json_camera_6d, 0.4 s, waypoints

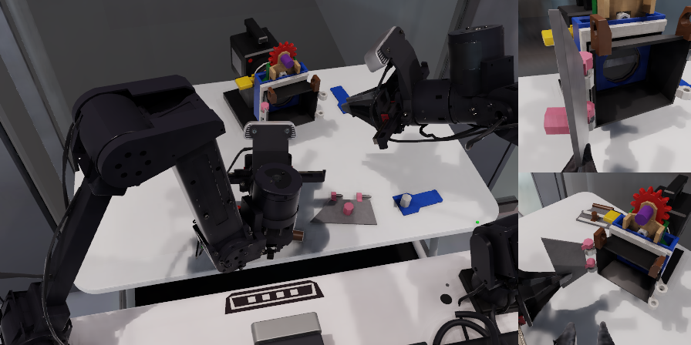R 138 -98 738, -76 -6 64, 52 -65 56, 12. L 11 -40 826, -5 -65 76, 100 -2 4, 3. Camera 698, 0 -65 -76
{"right": {"position": [0.138, -0.098, 0.738], "rotation": [-0.386, -0.758, -0.526, 0.518, -0.650, 0.557], "gripper": 0.012}, "left": {"position": [0.011, -0.040, 0.826], "rotation": [0.012, -0.763, -0.646, 0.999, -0.020, 0.043], "gripper": 0.003}}

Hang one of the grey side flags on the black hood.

{"right": {"position": [0.138, -0.098, 0.738], "rotation": [-0.386, -0.758, -0.527, 0.517, -0.650, 0.556], "gripper": 0.011}, "left": {"position": [0.010, -0.038, 0.828], "rotation": [0.013, -0.763, -0.646, 0.999, -0.021, 0.044], "gripper": 0.000}}
